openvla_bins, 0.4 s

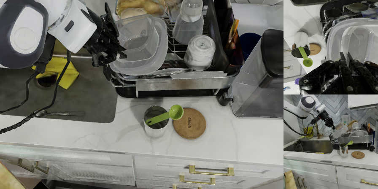R -50 -104 625, 52 27 81, 12 -96 24, 9. Camera 963, 1 -45 -89

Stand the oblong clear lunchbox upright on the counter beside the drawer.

129 150 69 127 115 131 0
